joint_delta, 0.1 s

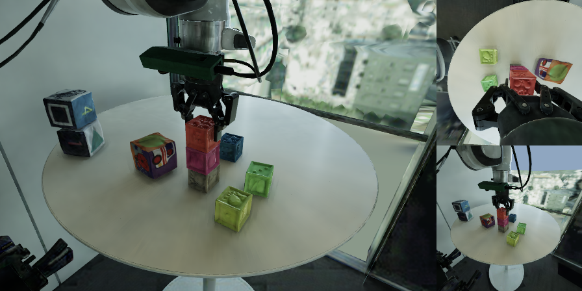R joints -1 9 -10 -125 2 134 -16, 541 -108 136, 0 0 -100, -7 100 0, 67. Camera 146 -404 386, 73 47 -49, 56 -83 4

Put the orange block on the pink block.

R500489499510496479502511
